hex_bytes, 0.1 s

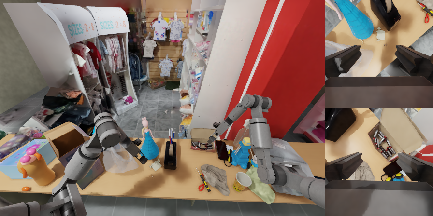R 324 652 572, -18 96 20, 73 -1 68, 74. L -116 618 420, 23 94 25, 71 1 -71, 74. Base. Camera 814, 0 58 81, 100 0 0

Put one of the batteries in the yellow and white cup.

8008008008008008000008008008008008008000008257FE802
